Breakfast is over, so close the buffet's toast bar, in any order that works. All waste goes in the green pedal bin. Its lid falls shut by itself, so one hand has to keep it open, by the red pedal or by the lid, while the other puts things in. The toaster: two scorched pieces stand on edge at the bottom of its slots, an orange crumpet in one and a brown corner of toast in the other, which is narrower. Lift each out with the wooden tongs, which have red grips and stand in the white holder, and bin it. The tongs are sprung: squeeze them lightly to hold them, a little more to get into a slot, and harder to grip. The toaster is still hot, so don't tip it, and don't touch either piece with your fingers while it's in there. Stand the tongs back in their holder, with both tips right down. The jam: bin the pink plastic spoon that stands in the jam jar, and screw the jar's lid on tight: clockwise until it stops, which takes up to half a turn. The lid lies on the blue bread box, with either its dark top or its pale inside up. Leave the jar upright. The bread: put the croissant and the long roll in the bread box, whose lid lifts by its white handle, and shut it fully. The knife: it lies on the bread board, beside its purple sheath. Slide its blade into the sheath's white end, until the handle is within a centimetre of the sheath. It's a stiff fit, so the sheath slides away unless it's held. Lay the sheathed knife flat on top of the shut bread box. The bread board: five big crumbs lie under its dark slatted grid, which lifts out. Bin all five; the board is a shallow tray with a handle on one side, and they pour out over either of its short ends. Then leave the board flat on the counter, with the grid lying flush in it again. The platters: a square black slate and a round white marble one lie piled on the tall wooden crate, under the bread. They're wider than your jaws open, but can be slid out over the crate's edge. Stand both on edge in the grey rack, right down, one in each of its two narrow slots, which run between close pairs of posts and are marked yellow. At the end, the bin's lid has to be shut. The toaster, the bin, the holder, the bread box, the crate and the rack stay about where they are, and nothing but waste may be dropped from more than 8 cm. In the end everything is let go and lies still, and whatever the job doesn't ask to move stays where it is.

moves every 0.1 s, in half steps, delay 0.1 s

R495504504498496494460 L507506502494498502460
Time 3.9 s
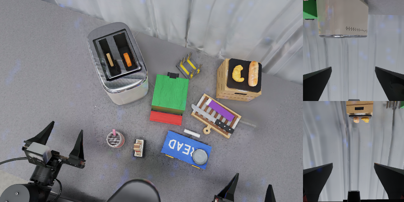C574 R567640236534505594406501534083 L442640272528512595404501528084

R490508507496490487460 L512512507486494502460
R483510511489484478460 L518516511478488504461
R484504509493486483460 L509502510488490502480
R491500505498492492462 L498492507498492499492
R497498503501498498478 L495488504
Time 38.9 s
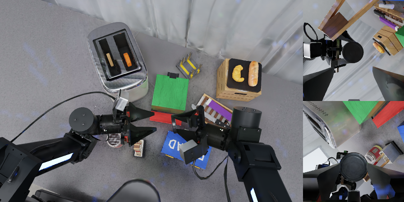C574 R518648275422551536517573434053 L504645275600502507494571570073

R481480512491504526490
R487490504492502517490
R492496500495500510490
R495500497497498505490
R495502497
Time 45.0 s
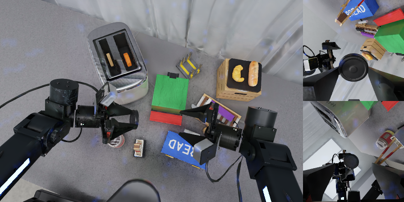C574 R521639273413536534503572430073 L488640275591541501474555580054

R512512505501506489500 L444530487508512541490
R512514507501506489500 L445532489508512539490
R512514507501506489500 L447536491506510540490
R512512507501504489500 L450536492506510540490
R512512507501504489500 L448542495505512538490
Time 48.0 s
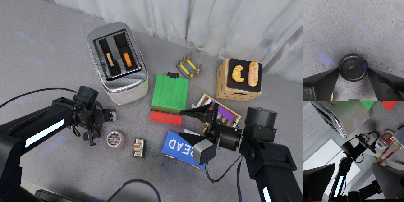C574 R521640273413536534503572431073 L445698280500600499479501598054

R512512507501504489500 L501520489
R512512507501504489500 L499514490
R512512507501506489500 L498508488
R512512507501506489500 L498506488496498499521
R512512507499506490500 L498506488496498499521
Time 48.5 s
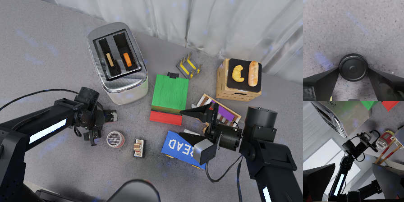C574 R521640273413536534503572431073 L445700280500600499479501598055

R512512505499504490500 L499506490496498501517
R512512505501504489500 L499504490
R512512507501506489500 L498504488494498500500
R512512507501506489500 L498504488494498500500
R512512507501506489500 L499504490494498500500
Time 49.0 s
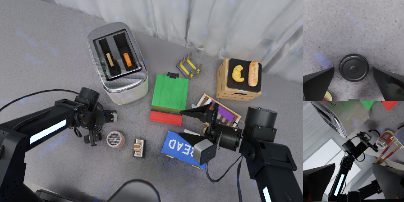C574 R521640273413536534503572430073 L445700280499600500479500598073

R512512507501504489500 L499504490
R512512505499504490500 L499504490
R512512505501504489500 L498504488
R512514505501506489500 L498504488
R512514507501506489500 L498504488
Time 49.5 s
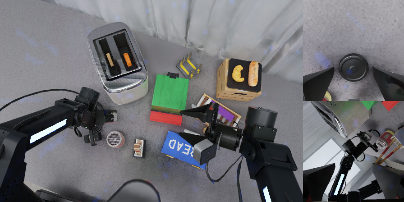C574 R521639273413536534503572431073 L445700280499600500479500598073

R512512507501506489500 L500504487
R512510507501504489500 L500504487
R512512507499504490500 L498504488
R512512507501506489500 L499504490
R512514507501506489500 L499504490
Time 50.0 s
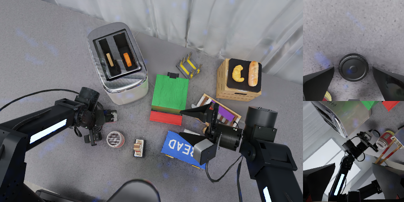C574 R521639273413536534503572431073 L445700280499600500479500598073

R512512507499506490500 L498504488
R512512507499504490500 L499504490
R512512507501504489500 L499504490
R512512505501504489500 L498504488
R512514505501506489500 L499504490
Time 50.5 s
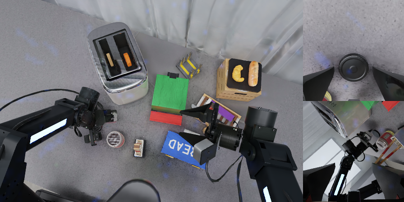C574 R521639273413536534503572431073 L445700280499600500479500598073

R512514505501506489500 L499504490
R512512507501506489500 L499504490
R512510507501506489500 L501504489
R512512507499506490500 L498504488
R512512507499504490500 L499504490
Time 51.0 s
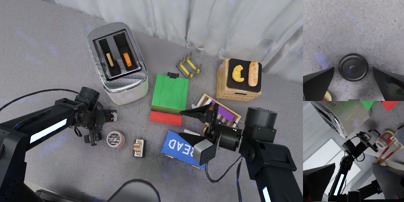C574 R521640273413536534503572431073 L445700280499600499479500598073

R518522511499514490508 L499482490
R523532514500524487508 L499462490
R520534517499534496505 L505438490
R517526522499540504500 L512428490
R513520523498540509500 L520426482499498498500
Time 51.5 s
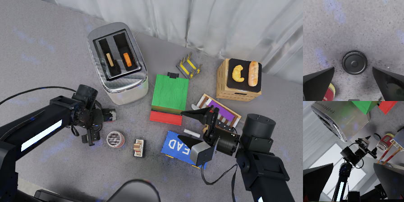C574 R521644272416535542494570429081 L445692279499600499479501598073

R512514526498540509500 L524428476
R513510523500536506500 L522434477499496498500
R513508523500536506500 L531440472499494498505
R515508523500536508500 L540444467500492500505
R515508523500536508500 L545446468498492501500
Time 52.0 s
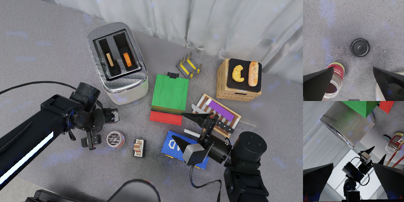C574 R520648273423528557472565430081 L452677275500600500478500597076

R518508524502538508500 L549468462498486501500
R517508522500538508500 L551488460498482501500
R519506521500536508500 L549496462498482501500
R519500521504530505500 L529498477498486501500
R519504521502532506500 L522504483498486501500
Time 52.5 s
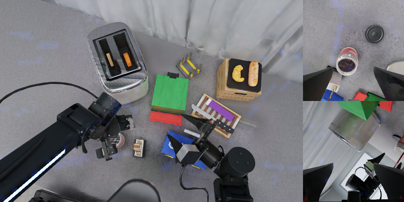C574 R519650273431522569454560434081 L463672268499600500470500595078

R518506520502536508500 L523510485498488501500
R520506519501536510500 L525512484498488501500
R525498520504528505500 L514506492500492500500
R522500518502532508500 L506502498
R519506515502538512500
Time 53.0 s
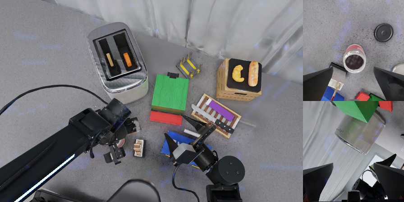C574 R518653274439519577441554440081 L467673264498600498464501593078

R519506515503536510500
R524498518505538509500
R524500518503538512500
R525500515502536512500
R527498515503534510500
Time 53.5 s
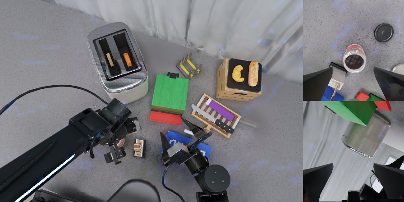C574 R516656274451516586427546449081 L467673264498600498463501593078

R527496513504532507500
R526494511505526503500
R526490511506520500500
R526490511506516498500
R526492509504516499500
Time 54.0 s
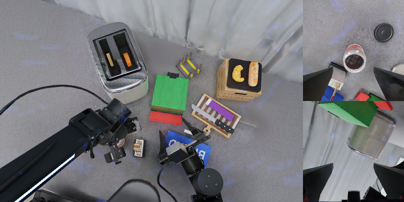C574 R516657275458514589421542456081 L468673265498600498463501593078

R526492509504516499500
R526492509504516499500
R526492509503516497500
R526492509505516496500
R526492509505514496500
